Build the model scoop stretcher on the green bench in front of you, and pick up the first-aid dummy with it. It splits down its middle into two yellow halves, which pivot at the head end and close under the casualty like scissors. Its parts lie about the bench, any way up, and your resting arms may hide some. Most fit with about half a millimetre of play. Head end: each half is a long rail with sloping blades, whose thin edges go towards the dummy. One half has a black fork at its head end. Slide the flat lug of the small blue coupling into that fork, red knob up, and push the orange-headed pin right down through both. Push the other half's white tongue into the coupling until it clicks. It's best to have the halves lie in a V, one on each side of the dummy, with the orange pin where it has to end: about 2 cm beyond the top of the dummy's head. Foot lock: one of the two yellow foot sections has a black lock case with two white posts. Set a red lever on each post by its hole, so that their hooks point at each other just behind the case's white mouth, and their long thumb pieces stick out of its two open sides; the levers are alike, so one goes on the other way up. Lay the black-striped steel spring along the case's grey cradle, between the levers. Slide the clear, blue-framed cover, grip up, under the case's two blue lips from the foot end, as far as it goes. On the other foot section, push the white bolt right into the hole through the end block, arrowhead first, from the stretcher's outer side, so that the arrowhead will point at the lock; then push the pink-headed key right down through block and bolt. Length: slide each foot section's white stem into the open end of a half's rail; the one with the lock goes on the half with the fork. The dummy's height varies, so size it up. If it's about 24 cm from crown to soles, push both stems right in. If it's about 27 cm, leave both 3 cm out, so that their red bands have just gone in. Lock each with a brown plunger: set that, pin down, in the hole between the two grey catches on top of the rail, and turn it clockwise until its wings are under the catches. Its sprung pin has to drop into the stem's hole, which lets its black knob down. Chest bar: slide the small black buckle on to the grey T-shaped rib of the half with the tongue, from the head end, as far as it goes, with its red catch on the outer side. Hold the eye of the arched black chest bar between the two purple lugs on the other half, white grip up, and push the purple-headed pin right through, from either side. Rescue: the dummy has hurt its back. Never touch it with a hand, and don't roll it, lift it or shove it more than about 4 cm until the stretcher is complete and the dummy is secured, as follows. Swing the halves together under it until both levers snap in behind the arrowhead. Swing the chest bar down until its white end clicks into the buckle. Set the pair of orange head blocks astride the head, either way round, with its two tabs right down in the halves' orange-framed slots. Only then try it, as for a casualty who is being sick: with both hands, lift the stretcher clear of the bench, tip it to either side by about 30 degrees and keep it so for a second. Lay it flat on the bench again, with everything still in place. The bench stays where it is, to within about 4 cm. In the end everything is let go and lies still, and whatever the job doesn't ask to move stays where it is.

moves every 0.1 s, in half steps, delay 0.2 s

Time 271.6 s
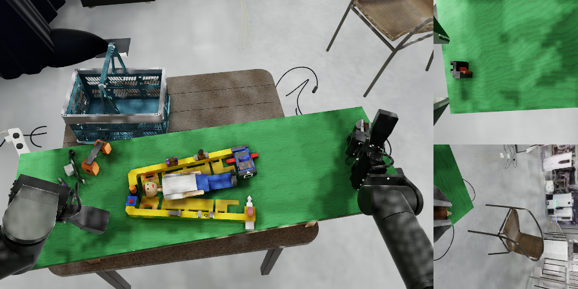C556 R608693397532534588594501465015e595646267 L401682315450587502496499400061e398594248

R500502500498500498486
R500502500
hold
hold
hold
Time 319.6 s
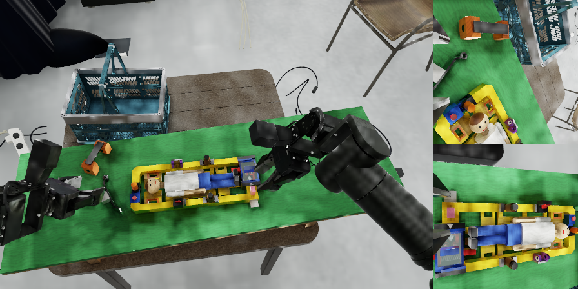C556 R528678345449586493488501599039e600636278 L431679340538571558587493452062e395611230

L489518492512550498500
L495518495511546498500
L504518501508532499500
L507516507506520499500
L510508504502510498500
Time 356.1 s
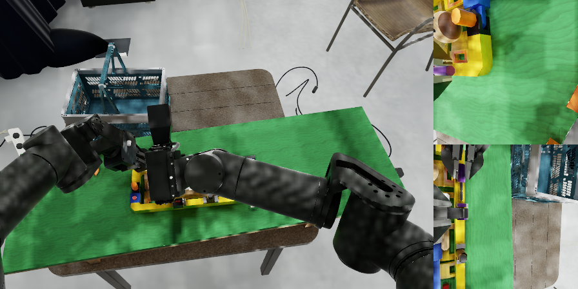C556 R478675355499582558599494511016e557618294 L461688361549586516489488599012e429604274

R500510498e499488506
R498508498e499484508
R501502504
R502504502
R498504500
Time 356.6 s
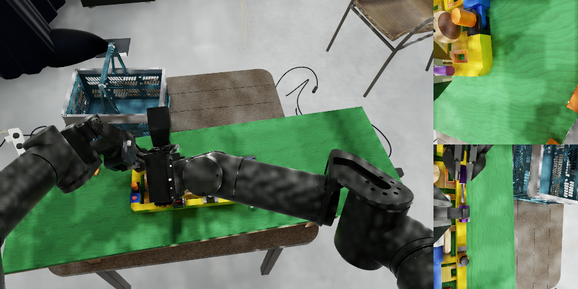C556 R478677354499582558599494511016e557617295 L461688361549586516489488599012e429604274

R498504500
R500504498498500502490
R500504498e507490507
R502506498499500506490e511492508
R504504501
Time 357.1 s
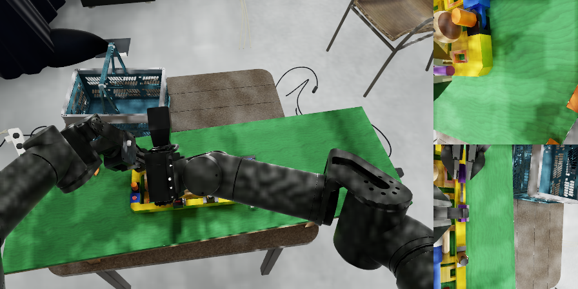C556 R478678354499582557599494510016e557617295 L461688361549586516489488599012e429604274

R504508501499498504490
R504510499499500504490
R504512499499500506490
R504512499
R504506499
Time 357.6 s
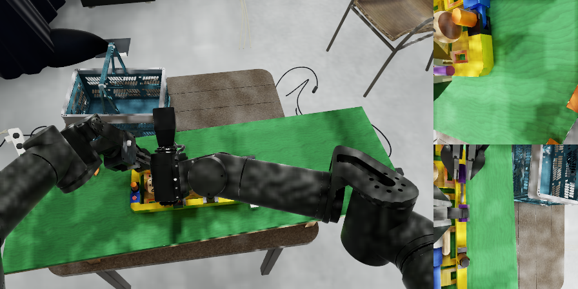C556 R478679355495582557599499511016e559616296 L461688361549586516489488599012e429604274

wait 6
R500502500
R500502502
hold
hold
hold
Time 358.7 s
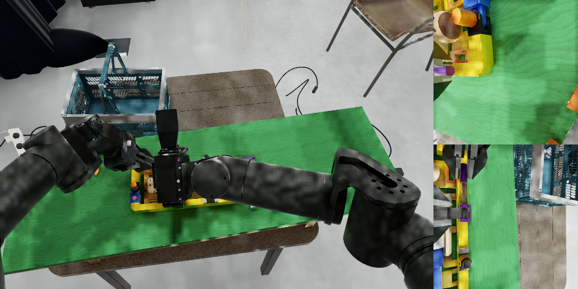C556 R478680354494582557599500511016e560617296 L461688361549586516489488599012e429604274

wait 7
L498500502
L496502501
L502502500
L510502500
L514502500
L514500500
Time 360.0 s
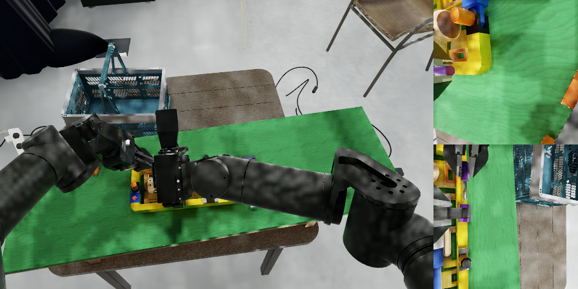C556 R478680354494582557599500511016e560617296 L461688361549586516489488599012e429604274

L514500500
L514500500
L514500500
L514500502
L510500502
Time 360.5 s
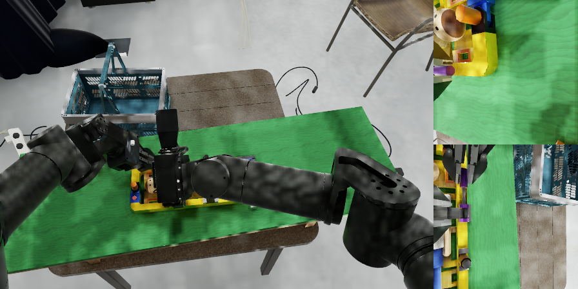C556 R478680355494582557599500511016e560617296 L463688361549586516489488599012e430604275

L506500501
hold
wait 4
L512500500
L520498501
L522498501
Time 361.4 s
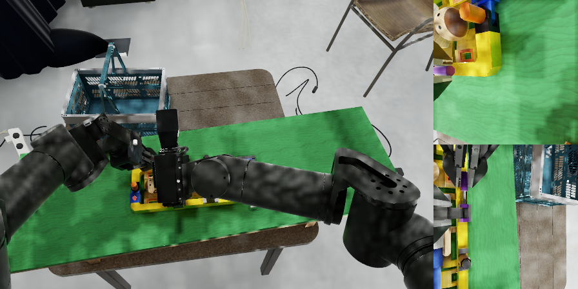C556 R478680355494582557599500511016e560617296 L465688362549586516489488599012e431604275

L516500501
L516500503
L516498503
L516498501
L512498502
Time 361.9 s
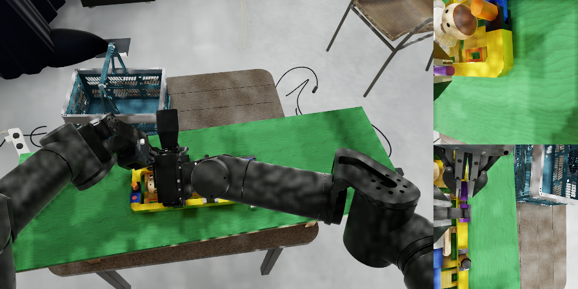C556 R478680355494582557599500511016e560617296 L469688362549586516489488599012e432604276

L508498501
hold
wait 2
L502500500502500500514
L502500500502500500510
L502500498500502500507
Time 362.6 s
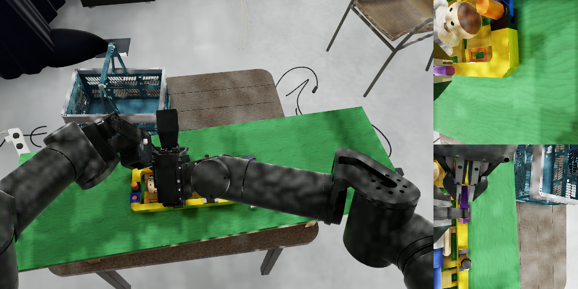C556 R478680355494582557599500511016e560617296 L470688362549586516489488599012e433604276

L494500499
L494500501
L494500501
L490492498
L486482496
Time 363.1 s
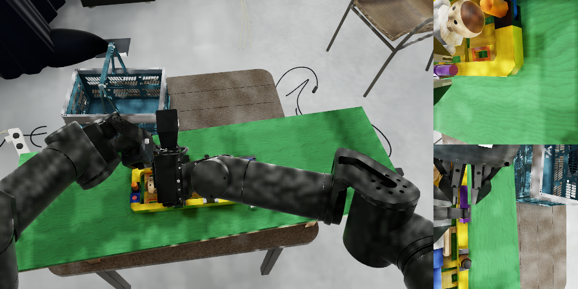C556 R478680355494582557599500511016e560617296 L471688362549586516490488599020e433603276

L478468497
L476460496
L476454496
L478454497
L482472499
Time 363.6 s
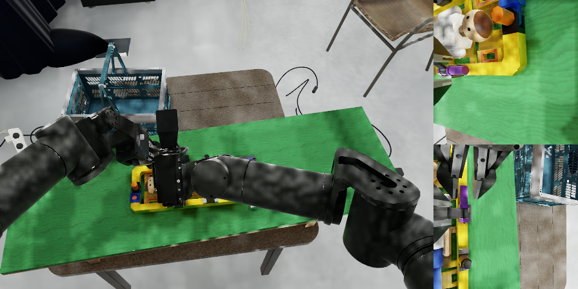C556 R478680355494582557599500511016e560617296 L469681361549586515490488599020e429599275

L488490500
L492502499
L494502499
L492502499
L492502499
L494502499
L494502499
L492502499
L492502499
L494502499
L494502499
L494502499
R501504496512500502490 L492502499
R499508492526502504490 L492502499
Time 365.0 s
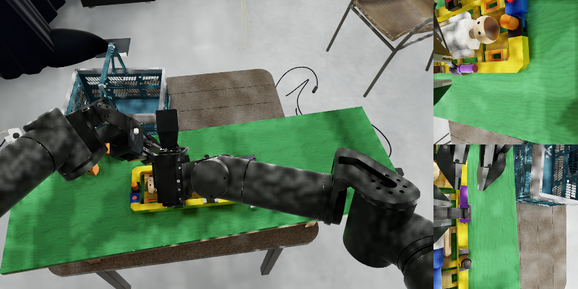C556 R478680355494582557599500511016e561617295 L468677361549586516490488599020e426596274

R502516488530502503490 L494502499
R504518488528500502490 L494502499
R504514490518500501490 L494502499
R504514490518500501490 L496500499
R503512492524500500490
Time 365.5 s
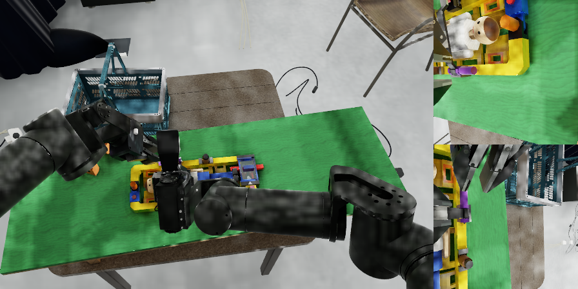C556 R478682353492569572599501510016e563623293 L467677361549586516490488599020e425596274

R503512492516500501490
R503508494
R502506498
R502504498494500497490
R502502500490500496490
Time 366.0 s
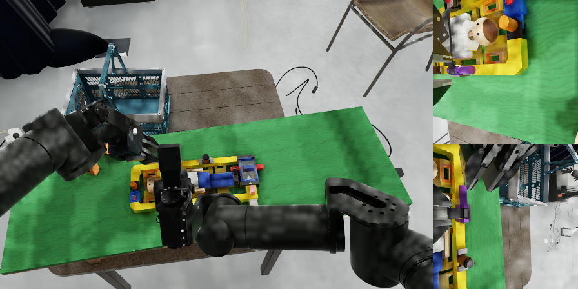C556 R478682352491559580600501510016e563626291 L467677361549586516490488599020e425596274

R502502500494500497490
R504500503
hold
hold
hold
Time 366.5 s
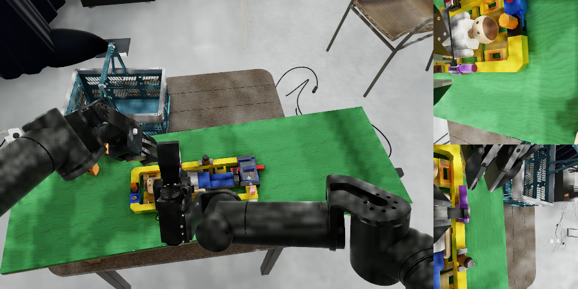C556 R478683352492563578599501510016e563625292 L467677361549586516490488599020e425596274

hold
hold
R502502500500500500514
R502502500500500500513
R502502500500500500511
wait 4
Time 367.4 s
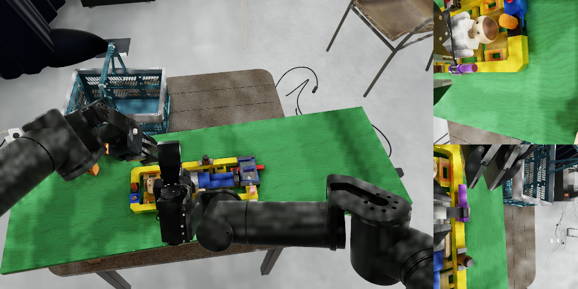C556 R478683352492562578600501510027e564625292 L467677361549586516490488599020e425596274

R501492494
R500486486
R501474480
R501466478
R501458480
R501458482
R500472490
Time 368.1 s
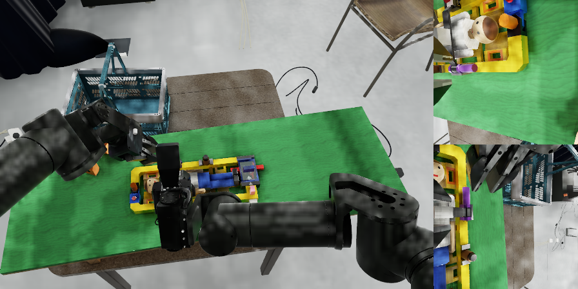C556 R479678348492562578599500510027e566624293 L467677361549586516490488599020e425596274

R500490498
hold
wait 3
R502494500498496500500 L516488501501498492500
R502490498498494498500 L532476501503496484500
R502486500500492498500 L565458508505492468500
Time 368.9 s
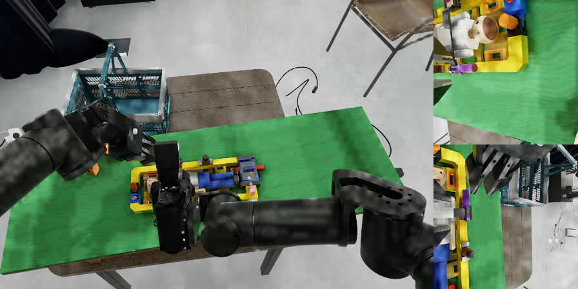C556 R479674346491563577599500511027e568623294 L467676361549586516490488599020e425596274

R500486498500492500500 L591448513505490456500
R506488503498488500500 L605434515507486446508
R506490503498484498500 L606422519506482440508
R511490508498482498500 L589410524504480440510
R509492508498480498500 L573404528504478440506
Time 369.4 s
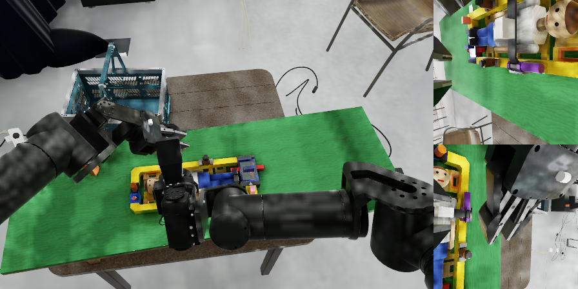C556 R480671346486564575598499519027e572620296 L487663364574563525476490596024e423599272

R513492510499480496500 L550398532504474440507
R511494508499478496500 L533400534500472439505
R514496512499476496500 L508400538497470441507
R518498515497476495500 L492402539497470443505
R520498515497476495500 L467408543495468442508
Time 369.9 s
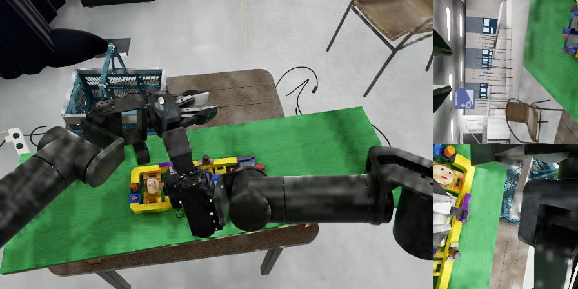C556 R482670348473566570593497538027e579614298 L501637373588517545453507588035e422606270

R518496515499474496500 L455416543493468442506
R520500517499474496500 L435428542491468444508
R519500519499474496500 L425436541488468445505
R523502520499476496500 L405450539486466445507
R523502522499476496500 L397460536484466445505
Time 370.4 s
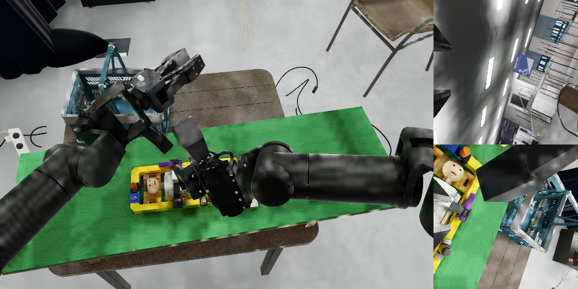C556 R485670351459569560581496559027e587607300 L490615384570480569442540571046e421613266

R523504522497476493500 L386480530482466447508
R523502522497476493500 L382490526480468446505
R523502522499476496500 L377510521478468448508
R523504522499476496500 L374518516478468448505
R523508522499476494500 L375536510476470448506
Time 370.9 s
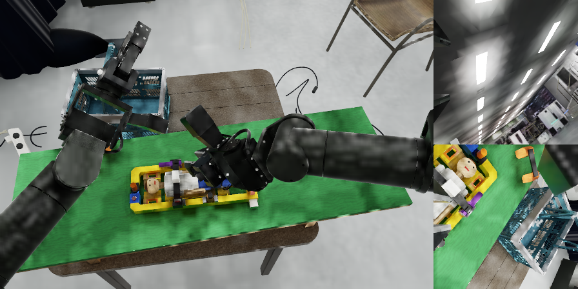C556 R490670354449572547564496576027e590600301 L463607392532467589453576545056e420620261

R523506522499476494500 L376546504474472447500
R523508520497476495500 L381562495472474447500
R521508522497476495500 L385570488474474447500
R521508522499476494500 L394584479472476445500
R519506519499474494500 L403592474470476445500
